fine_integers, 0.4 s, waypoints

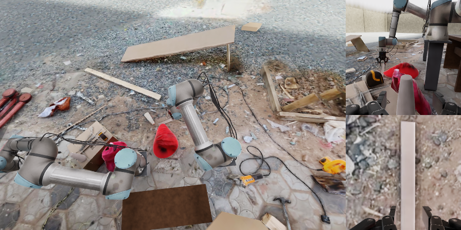R 507 6 72, 0 0 -100, -95 -32 0, 45. L 112 859 384, 16 -95 -28, -98 -17 3, 74. Camera -194 35 1471, 46 -3 -89, -10 -99 -2
50679,583,7194,25478,-18359,49,4464,11220,85937,38403,15666,-12899,11482,7396

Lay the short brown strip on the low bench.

50739,135,2393,25492,-18323,76,4396,11220,85938,38405,15690,-12893,11492,7431
